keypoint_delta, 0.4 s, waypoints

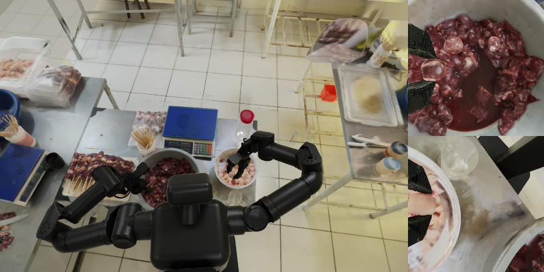R 148 1306 511, -30 91 -29, -67 2 74, 31. L -309 1301 443, 30 92 25, 67 -2 -74, 31. Camera 1427, -1 86 51, 100 1 0

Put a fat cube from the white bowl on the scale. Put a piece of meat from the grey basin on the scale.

R500487503495502508502500502 L499489504497499508503497501
